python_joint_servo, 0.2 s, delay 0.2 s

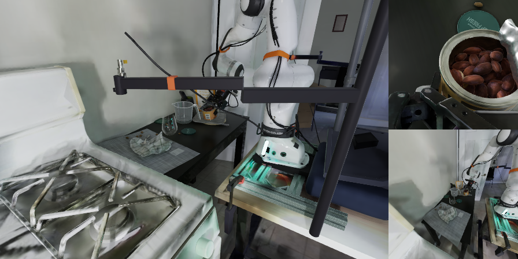R joints -36 17 -1 -135 51 125 32, 424 -162 104, 25 62 -75, 93 -35 1, 86. Camera -190 904 539, 51 -75 -41, -83 -56 0
arm.servo_j([-0.635, 0.288, -0.025, -2.361, 0.892, 2.183, 0.551])
arm.gripper.move(0.086)

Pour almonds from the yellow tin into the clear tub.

arm.servo_j([-0.634, 0.368, -0.137, -2.134, 0.664, 2.240, 0.794])
arm.gripper.move(0.070)
